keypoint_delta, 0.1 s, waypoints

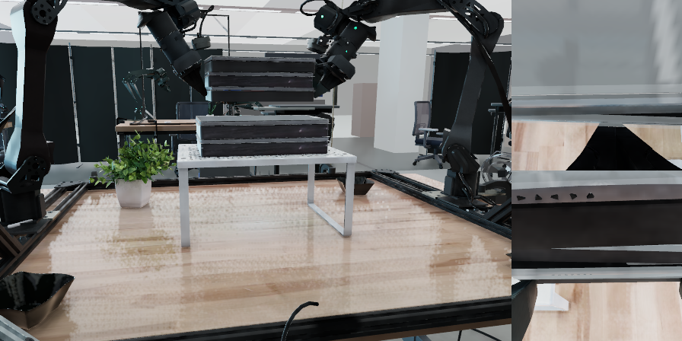R 136 -1 982, -61 79 -12, -21 -1 98, 79. L -129 -5 969, 52 85 12, 20 2 -98, 0. Camera 266, 0 19 98, 100 0 0

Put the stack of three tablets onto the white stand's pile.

R497489448498498496493495504 L505491447507497500507497500
